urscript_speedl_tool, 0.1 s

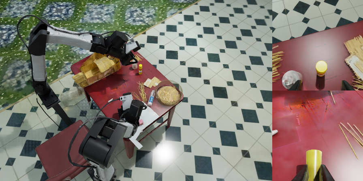R -54 869 459, -22 55 80, 96 -1 27, 13. L -10 763 691, 67 69 27, 37 0 -93, 38. Camera 909, 0 84 54, 100 0 0

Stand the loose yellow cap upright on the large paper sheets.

speedl(in_tool([0.062, -0.021, -0.140, 0.00, -0.96, -0.17]), a=5) # right
rq_move(255) # right
speedl(in_tool([0.000, 0.000, 0.000, 0.00, 0.00, 0.00]), a=5) # left
rq_move(155) # left
